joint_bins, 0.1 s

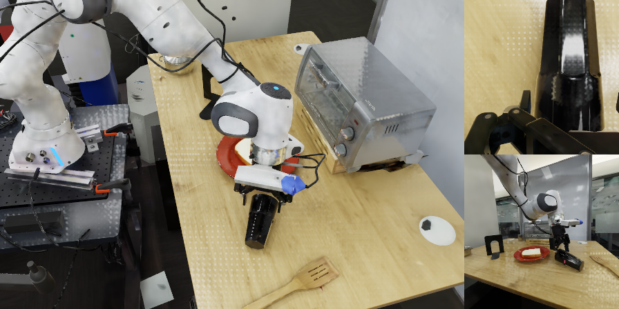R joints -14 37 -15 -102 -2 139 -92, 572 -335 54, -8 -19 -98, -92 38 0, 88. Camera 420 -932 902, 9 68 -73, 99 -13 -1

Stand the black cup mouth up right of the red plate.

128 129 128 128 128 129 128 255
